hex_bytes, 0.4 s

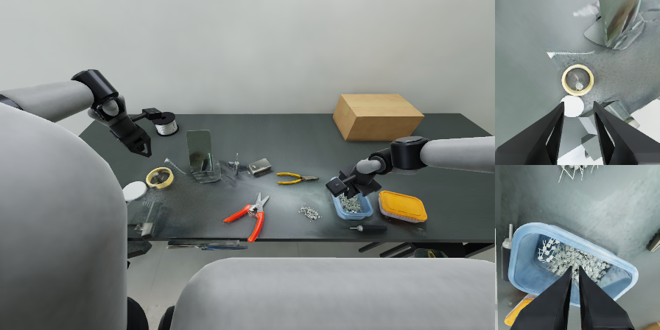R 330 522 357, 0 100 0, -38 0 92, 9. L -340 408 456, 11 98 13, 76 0 -65, 41. Base. Camera 561, -1 72 69, 100 1 0

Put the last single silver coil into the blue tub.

800800800800800800BC7800800800800800800870800800800
